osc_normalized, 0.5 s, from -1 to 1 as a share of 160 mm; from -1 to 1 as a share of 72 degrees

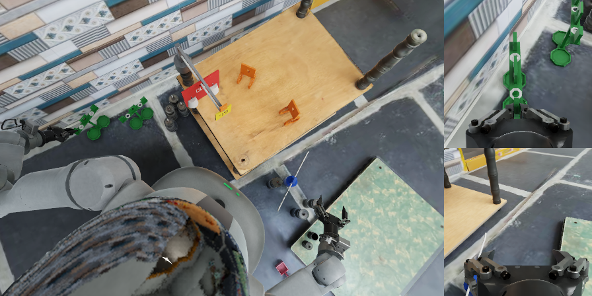R 427 -328 240, 79 23 -57, 26 -97 -2, 97. L -88 742 153, 50 9 -86, 18 -98 0, 8. Camera 128 8 1257, 16 14 -98, 67 -75 0

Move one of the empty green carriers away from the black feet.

[0.000, 0.000, 0.000, 0.000, 0.000, 0.000, -1.00, 0.002, -0.001, -0.036, 0.000, 0.003, -0.004, 0.33]
